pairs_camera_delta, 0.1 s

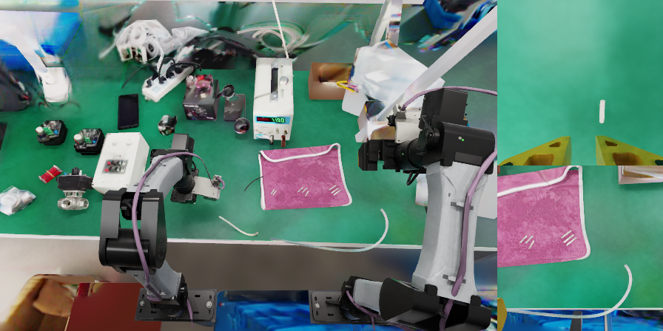R 316 -14 681, 0 6 100, 100 2 -1, 94. L -180 89 925, 0 41 91, -7 91 -41, 14. Camera 887, 0 -51 -86

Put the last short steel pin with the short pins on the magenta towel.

R: position x=+0 y=+0 z=+0 grip=+1 | L: position x=-1 y=+26 z=+23 rotation rx=-6.6 ry=-0.3 rz=+0.3 grip=+1
